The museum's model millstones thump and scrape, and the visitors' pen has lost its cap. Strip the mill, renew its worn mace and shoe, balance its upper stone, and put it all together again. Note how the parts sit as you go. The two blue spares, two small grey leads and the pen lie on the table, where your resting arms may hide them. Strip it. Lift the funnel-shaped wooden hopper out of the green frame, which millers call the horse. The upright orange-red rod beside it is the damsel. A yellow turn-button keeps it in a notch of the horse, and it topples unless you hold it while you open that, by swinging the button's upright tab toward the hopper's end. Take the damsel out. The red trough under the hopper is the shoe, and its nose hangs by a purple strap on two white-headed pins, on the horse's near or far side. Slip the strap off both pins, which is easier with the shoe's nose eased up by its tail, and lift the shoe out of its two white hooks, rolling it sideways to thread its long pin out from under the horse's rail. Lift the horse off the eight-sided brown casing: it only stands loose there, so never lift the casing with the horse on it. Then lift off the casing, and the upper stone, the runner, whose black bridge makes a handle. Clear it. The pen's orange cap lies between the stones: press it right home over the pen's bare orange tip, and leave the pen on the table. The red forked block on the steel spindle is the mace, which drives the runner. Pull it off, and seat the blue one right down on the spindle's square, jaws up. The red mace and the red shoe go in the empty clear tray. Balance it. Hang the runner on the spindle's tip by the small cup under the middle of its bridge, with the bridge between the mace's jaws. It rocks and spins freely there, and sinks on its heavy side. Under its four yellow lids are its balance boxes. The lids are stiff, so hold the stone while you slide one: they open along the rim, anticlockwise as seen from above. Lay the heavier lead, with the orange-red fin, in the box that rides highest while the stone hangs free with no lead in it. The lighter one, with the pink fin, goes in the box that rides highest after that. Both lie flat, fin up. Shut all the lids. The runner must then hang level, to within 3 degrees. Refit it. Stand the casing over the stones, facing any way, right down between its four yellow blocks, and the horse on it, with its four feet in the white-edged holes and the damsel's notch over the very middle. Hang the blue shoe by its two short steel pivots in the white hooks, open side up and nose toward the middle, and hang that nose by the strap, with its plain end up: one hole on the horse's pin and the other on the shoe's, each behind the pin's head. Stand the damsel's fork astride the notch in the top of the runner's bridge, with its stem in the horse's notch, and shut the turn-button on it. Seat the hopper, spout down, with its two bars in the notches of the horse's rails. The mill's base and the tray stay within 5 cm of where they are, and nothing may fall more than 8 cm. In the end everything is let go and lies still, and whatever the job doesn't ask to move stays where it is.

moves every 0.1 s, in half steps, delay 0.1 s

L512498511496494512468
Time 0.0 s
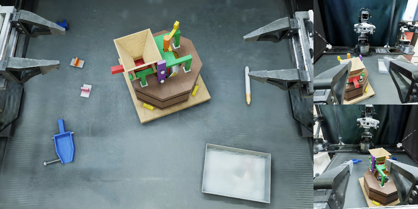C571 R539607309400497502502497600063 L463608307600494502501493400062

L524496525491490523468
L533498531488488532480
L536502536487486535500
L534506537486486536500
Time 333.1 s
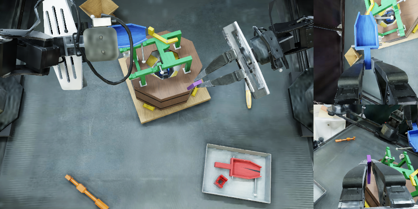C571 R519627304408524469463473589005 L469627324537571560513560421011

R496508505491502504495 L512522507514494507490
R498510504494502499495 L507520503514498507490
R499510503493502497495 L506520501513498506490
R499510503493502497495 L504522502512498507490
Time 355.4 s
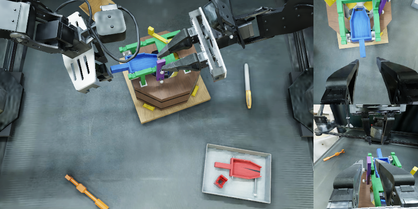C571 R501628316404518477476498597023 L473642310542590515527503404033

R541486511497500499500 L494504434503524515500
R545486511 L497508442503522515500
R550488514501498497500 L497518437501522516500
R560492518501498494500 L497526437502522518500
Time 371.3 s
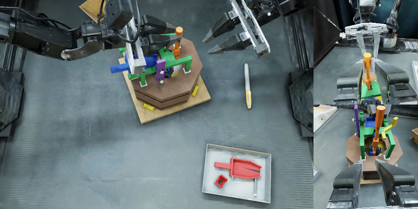C571 R527638332412541475472499596023 L515629328596511524524500403013

L498522494
L499522496
L498524494
L499524496
L498524497
L499522496
L498526497
L499522496
L499524496
L498522497
L499524496
L498522497
L499524496
L498522497
L498522497
L499522496
L498522497
L498522497
L499522496
L498522497
L498522497
L498522497
L498522497
L502520496
L505516497
L504518495
L504520495498502504490
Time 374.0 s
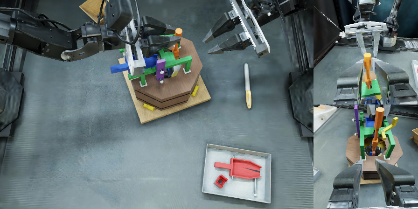C571 R527638332412541475472499596023 L515630328596512524524500403013

L494520494
L486520493
L484518494
L483512492498502504490
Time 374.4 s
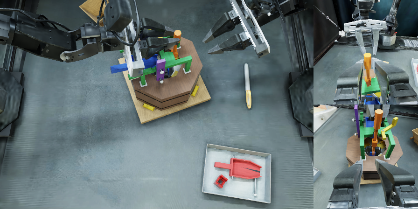C571 R527638332412541475472499596023 L514631328596513523523500403013

L480512492
L481514493
L482514491498502501490
L482514491
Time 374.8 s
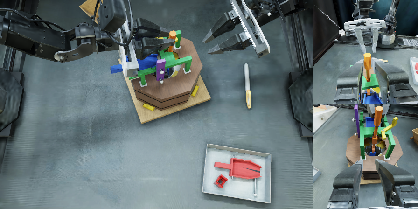C571 R527638332412541475472499596023 L512631327597513523523499403013

L483514492499504503490
L487512492
L492512496
L494516499
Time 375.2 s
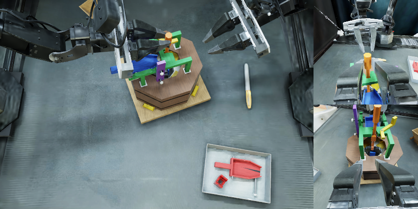C571 R527638332412541475472499596023 L510631326597513521521499402013

L494518499
L494518499
L496516501
L496516501
L496514501
L497516499
L497516499
L497516499
L496516501
L497516502
L498514501
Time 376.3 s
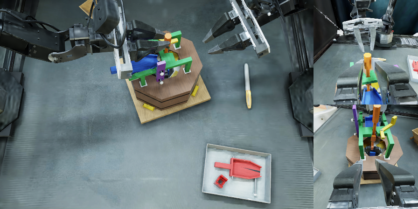C571 R527638332412541475472499596023 L509631326597513521521499402013

L497512499
L497514499
L497514499
L497514499
L498512501
L498512501
L497514499
L497514499
L498512501
L497512499
L497512499
R484486520507490493500 L498512501
R469470540514478486500 L497512502501498502490
R469468540514478488500 L497512499
R469466544516476484500 L497518499
